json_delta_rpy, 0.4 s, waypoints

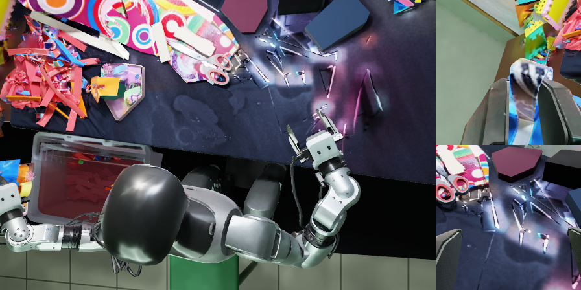R 236 -203 190, 75 57 -34, 60 -80 -1, 65. L -26 515 257, 64 74 -22, 35 -53 -78, 16. Camera 181 -173 934, -4 21 -98, 16 -96 -21

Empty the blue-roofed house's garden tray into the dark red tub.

{"right": {"position": {"x": 0.0, "y": 0.0, "z": 0.1}}, "left": {"position": {"x": -5.4, "y": -3.6, "z": -0.3}, "rotation": {"roll": -19.1, "pitch": -7.7, "yaw": -1.4}, "grip": 0.00}}
